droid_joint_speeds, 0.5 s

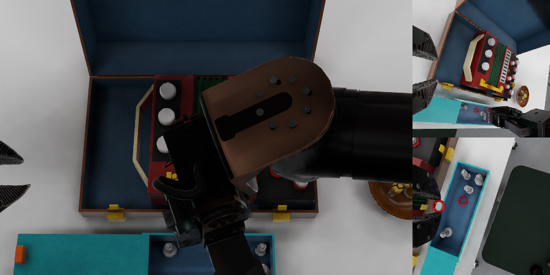R joints -81 -22 100 -100 23 -29 75, 327 11 89, 0 -1 -100, -36 93 -1, 20. L joints -31 91 -53 -118 49 10 -37, 375 243 155, 24 -69 -68, -94 -33 0, 30. Camera 159 0 861, 36 2 -93, 3 -100 -1

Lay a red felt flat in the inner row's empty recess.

[-0.19, 0.05, -0.03, 0.53, 0.17, -0.92, -0.35, 0.84, 0.00, 0.00, 0.00, 0.00, 0.00, 0.00, 0.00, 0.68]
